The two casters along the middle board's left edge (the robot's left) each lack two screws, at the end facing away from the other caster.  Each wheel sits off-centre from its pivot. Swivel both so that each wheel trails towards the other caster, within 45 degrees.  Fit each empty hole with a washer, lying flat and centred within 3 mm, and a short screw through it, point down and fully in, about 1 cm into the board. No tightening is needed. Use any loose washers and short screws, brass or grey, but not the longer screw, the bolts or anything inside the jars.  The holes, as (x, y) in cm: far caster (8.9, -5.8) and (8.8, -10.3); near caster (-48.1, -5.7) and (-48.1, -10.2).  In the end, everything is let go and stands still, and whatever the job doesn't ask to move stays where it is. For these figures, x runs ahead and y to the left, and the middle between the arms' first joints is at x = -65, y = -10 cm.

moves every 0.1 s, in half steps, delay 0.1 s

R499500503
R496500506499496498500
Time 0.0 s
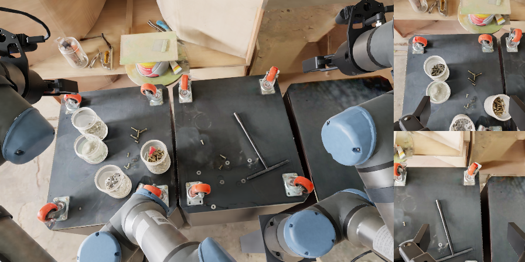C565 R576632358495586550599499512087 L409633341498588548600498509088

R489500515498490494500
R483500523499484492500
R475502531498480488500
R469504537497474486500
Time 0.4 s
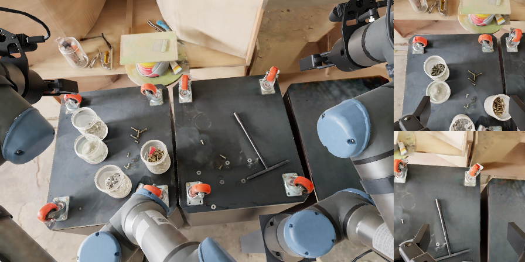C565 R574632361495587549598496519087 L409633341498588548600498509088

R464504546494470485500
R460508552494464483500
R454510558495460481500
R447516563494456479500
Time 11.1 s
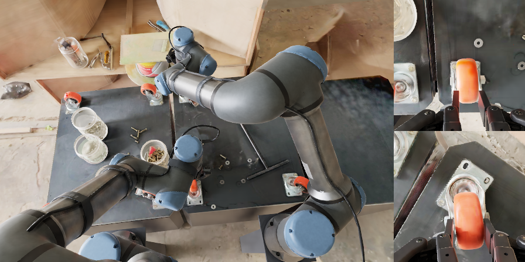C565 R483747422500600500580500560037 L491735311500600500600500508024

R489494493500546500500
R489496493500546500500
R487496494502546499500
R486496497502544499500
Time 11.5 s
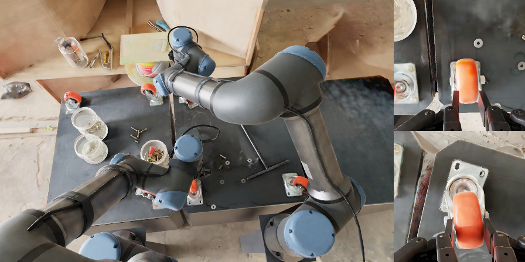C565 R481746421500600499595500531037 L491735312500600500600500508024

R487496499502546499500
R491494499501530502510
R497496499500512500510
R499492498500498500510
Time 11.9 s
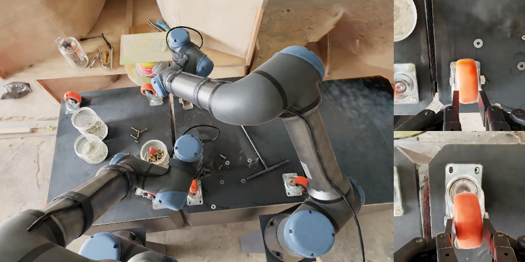C565 R480746421500600500599500512046 L491735312500600500600500508024

R500486500
R498480501
R498478501
R498478501
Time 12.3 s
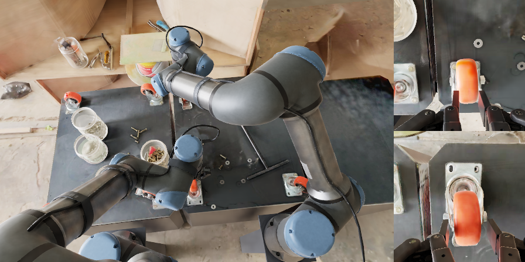C565 R480744420501600500599499512047 L491735312500600500600500508024

R498480501
R498482501
R498482501
R498482501
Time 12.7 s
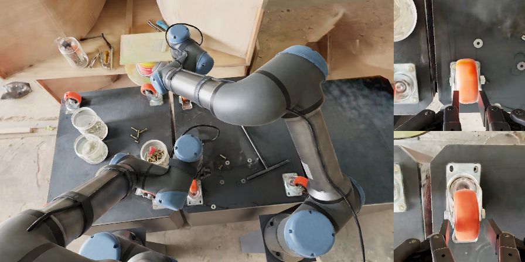C565 R480742420501600500599499512047 L491735312500600500600500508024

R498482501
R498484501
R498486501
R498488501
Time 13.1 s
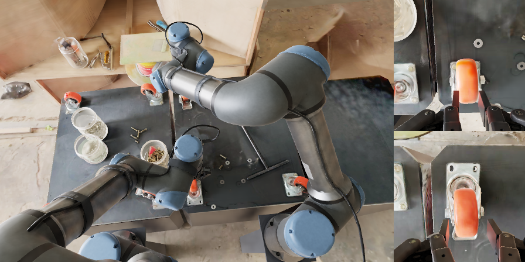C565 R480740420501600500599500512047 L491735312500600500600500508024

R498488501501500502478
R498490501501500502478
R498490501501500502478
R501490502500500500494
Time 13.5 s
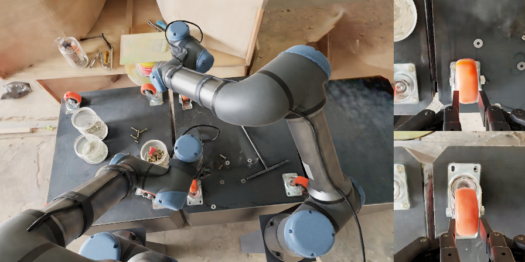C565 R480739420500600500599500512028 L491735312500600500600500508024

R501488502
R501488502
R500490500
R500490500
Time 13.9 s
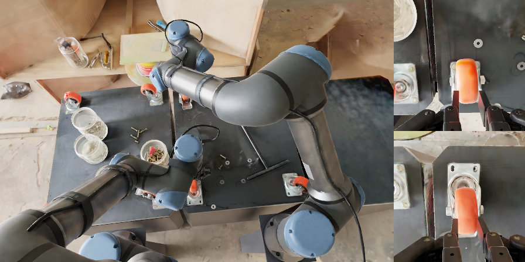C565 R480738420500600499599500512024 L491735312500600500600500508024

R500490500
R500490500
R500490500
R498490501
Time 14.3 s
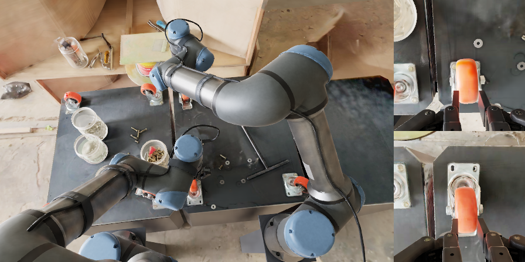C565 R480737420500600499599500512024 L491735312500600500600500508024

R499490503
R499492503
R500494500
R500494500
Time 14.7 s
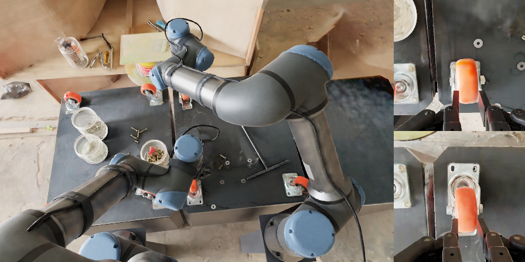C565 R480736420500600499599500512024 L491735312500600500600500508024

R500494500
R500496500
R500496500
R500496500
R498496501
R498496501
R500496500
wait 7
R510500503
R541502506493498503500
R583502509484496508500
R626500510474494516500
R655494508472494523500
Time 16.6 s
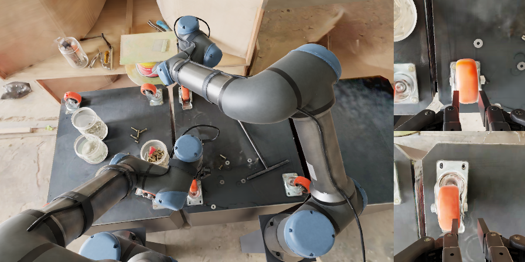C565 R489736421497600493599504514024 L491735312500600500600500508024

R678488501469494531500
R688480493472496538500
R690470488476498545500
R686462483483502551500
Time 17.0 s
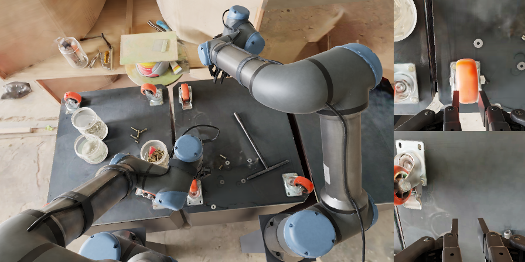C565 R522733421477594475595527514024 L491735312500600500600500508024

R677456482490506553500
R664452481496508553500
R645452482502510546500
R620456484506510538500
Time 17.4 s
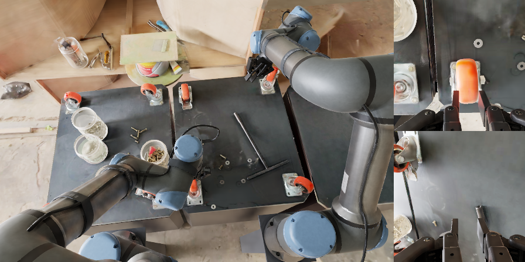C565 R557724418444578472579561508024 L491735312500600500600500508024

R589464488507510529500
R555476492505506519500
R524490495503504507500
R506498500
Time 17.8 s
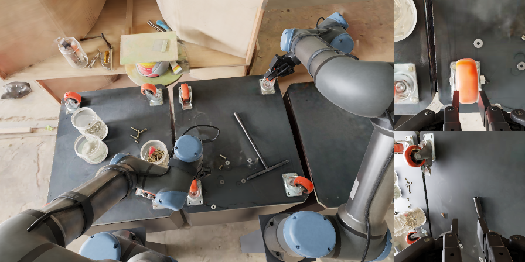C565 R568719416432570477571570507024 L491735312500600500600500508024

hold
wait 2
L507500508
L528500530500496500500
L562504558500490500500
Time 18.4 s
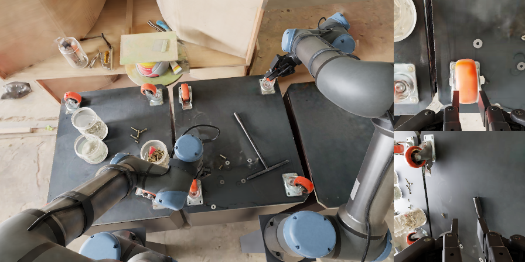C565 R569719416432570478571570507024 L492735312500600500600500509024

L595512582500484500500
L625526592500482500500
L649542593500480500500
L665560585500480500500
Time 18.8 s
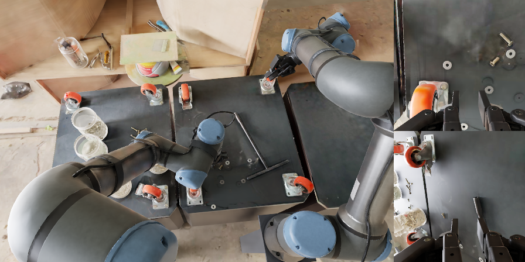C565 R569719416432570478571570507024 L510738327500600500598500518024

L670576570500478500500
L663586552500480500500
L645584533500482500500
L613572517498488501500
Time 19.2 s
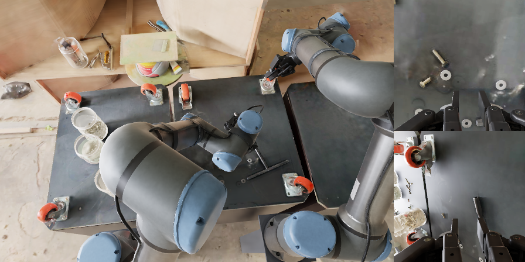C565 R569719416432570478571570507024 L540752339500600500595500531024

L571548507498492501500
L530524501
L506508500
hold
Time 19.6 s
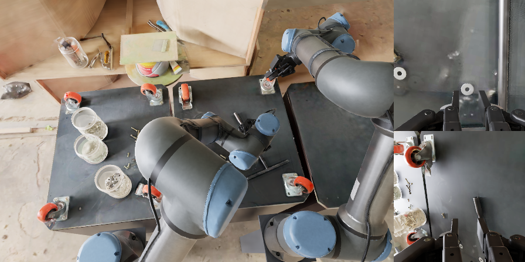C565 R569719416432570478571570507024 L553759341500600500594500535024

hold
hold
L500510500500500500523
L500518500500500500523
L500524500500500500522
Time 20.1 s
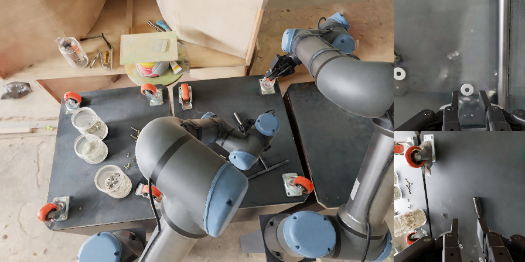C565 R569719416432570478571570507024 L553761341500600500594500535038

L500524500500500500509
L500522500
L500522500
L499514498
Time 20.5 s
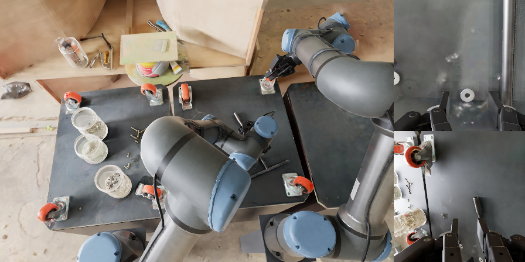C565 R569719416432570478571570507024 L553765341500600500594500535047

L499512498
L500510500
L500510500
L500506500
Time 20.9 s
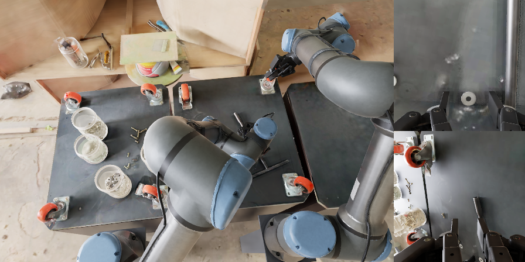C565 R569719416432570478571570507024 L553767341500600500594500535047

hold
hold
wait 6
L500500500500500500460
L500500500500500500460
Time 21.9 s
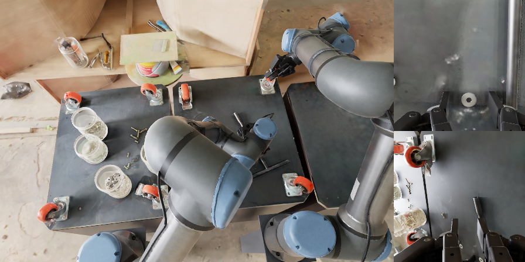C565 R569719416432570478571570507024 L553767341500600500594500535047

L500500500500500500460
L500500500500500500470
L500500500500500500482
L500500500500500500482
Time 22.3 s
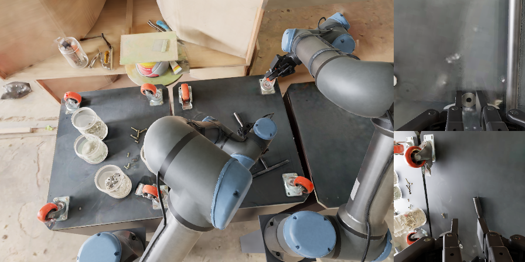C565 R569719416432570478571570507024 L552767341500600500594500535018

L500500500500500500482
hold
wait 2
L500492500
L500488500
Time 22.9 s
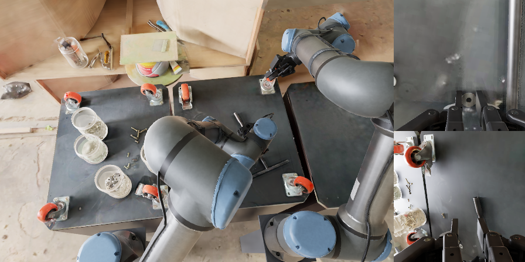C565 R569719416432570478571570507024 L552767341500600500594500535018

L500478500
L500474500
L500468500
L500468500
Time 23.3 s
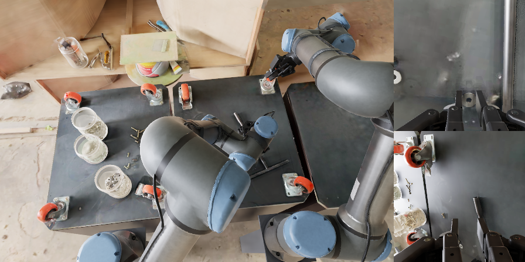C565 R569719416432570478571570507024 L552762341500600500594500535018

L500478500
L500492500
hold
hold
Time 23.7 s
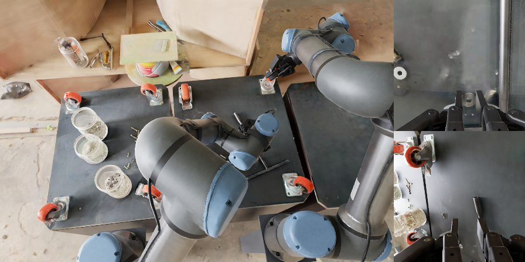C565 R569719416432570478571570507024 L552760341500600500594500535018

L496496519
L483486568498496501490
L459472642494490500490
L426458706491486499490
L387440748490484497490
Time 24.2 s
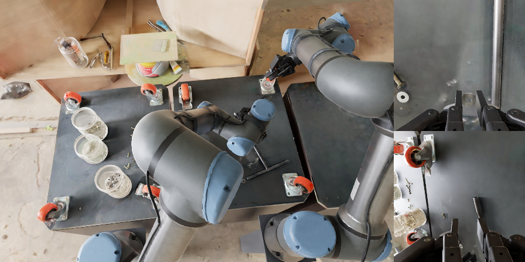C565 R569719416432570478571570507024 L548756357500600497592501539018

L342426765490482495490
L387450671492486497490
L364446661492486497490
L329434665492486497490
